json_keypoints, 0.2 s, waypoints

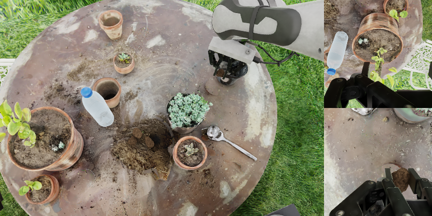R 575 -324 151, -20 17 -96, 73 68 -3, 32. L 344 366 389, 48 -1 -88, -2 100 -2, 89. Camera 220 34 841, 39 -14 -91, -34 -94 0
{"right": {"points": [598.9, -344.8, 266.5, 556.1, -341.9, 151.5, 594.0, -306.3, 150.0]}, "left": {"points": [286.6, 366.2, 494.1, 342.9, 420.0, 387.8, 345.1, 311.2, 389.7]}}

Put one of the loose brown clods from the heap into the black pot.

{"right": {"points": [622.0, -389.8, 252.2, 588.9, -366.8, 138.7, 604.0, -353.6, 138.8]}}
